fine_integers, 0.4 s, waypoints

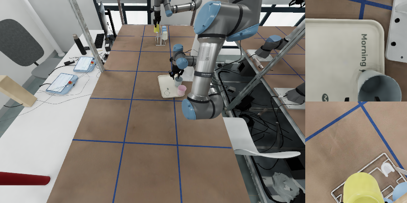R 386 -659 208, 0 0 -100, -55 -84 0, 62. L 191 203 110, -10 -2 -99, -98 -16 10, 42. Camera 377 1054 914, 3 -58 -82, -100 -4 -1
38595,-65941,20782,30068,-8989,27,6202,19123,20302,11036,23350,-19748,-982,4157

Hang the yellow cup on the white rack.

38464,-66050,17188,30040,-8998,17,4002,19148,20394,8576,23350,-19769,-1031,4188
